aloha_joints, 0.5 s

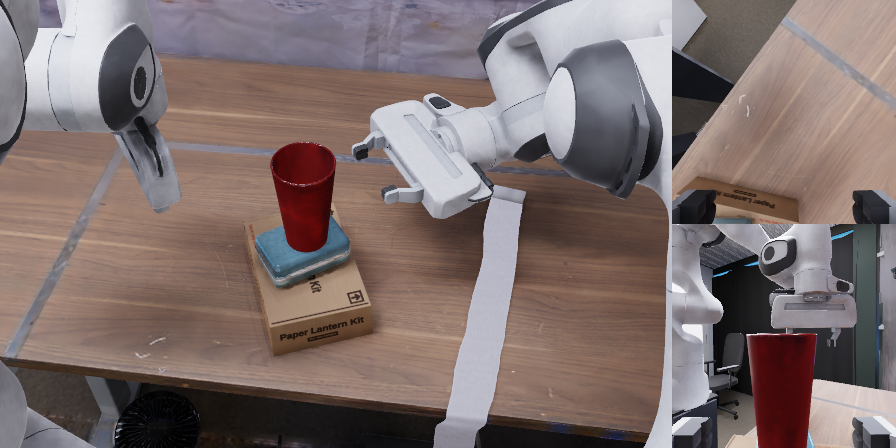R joints 8 43 -1 -96 72 77 -97, 528 35 194, -50 87 -3, 87 50 0, 78. L joints -21 -8 30 -144 6 137 -76, 448 315 223, 0 0 -100, 82 57 0, 78. Camera -180 4 833, 69 8 -72, 12 -99 0
[-0.375, -0.142, 0.529, -2.518, 0.105, 2.395, -1.327, 1.00, 0.143, 0.757, -0.014, -1.679, 1.257, 1.336, -1.692, 1.00]

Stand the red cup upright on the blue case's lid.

done
